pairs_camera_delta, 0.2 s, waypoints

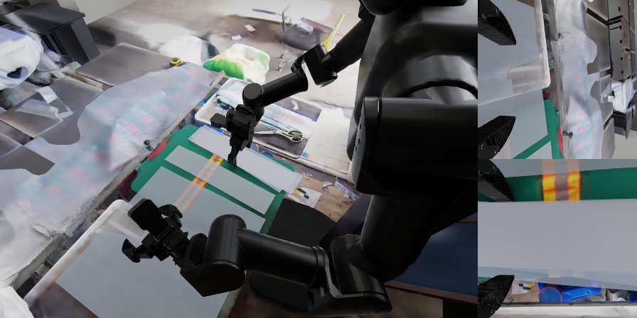R 8 -7 1025, 1 55 84, 52 -72 46, 105. L -266 185 655, -67 -4 74, 60 -63 50, 105. Camera 799, 1 -61 -79

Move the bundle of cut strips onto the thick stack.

R: position x=+10 y=-8 z=+8 rotation rx=-1.5 ry=-0.5 rz=+0.3
